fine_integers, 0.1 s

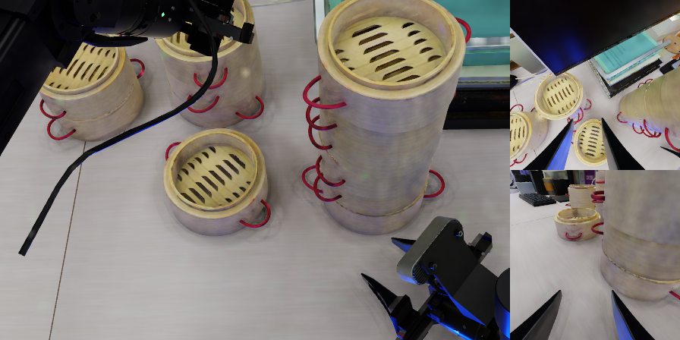R 276 -79 38, 62 73 -30, 76 -65 0, 55. L 457 103 261, 58 -35 -73, -50 -87 2, 35. Camera 1 0 725, 50 10 -86, 3 -100 -9
27575,-7900,3757,-19939,-9228,-14617,5515,45681,10340,26096,26538,-6975,10332,3550

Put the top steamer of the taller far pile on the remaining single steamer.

27560,-6079,3900,-20616,-8256,-15223,5528,47921,12314,25019,27008,-6181,10762,3700
